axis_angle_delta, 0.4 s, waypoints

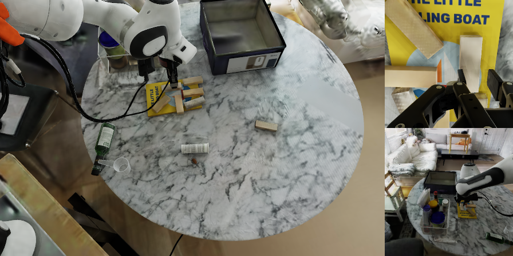R 694 25 39, 1 -1 -100, 64 77 0, 33. Camera 300 -388 774, 35 29 -89, 64 -77 1

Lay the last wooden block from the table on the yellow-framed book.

position: 3.1 -15.2 5.9; rotation: -0.54 -0.29 -0.79 13.1; gripper: 5.0
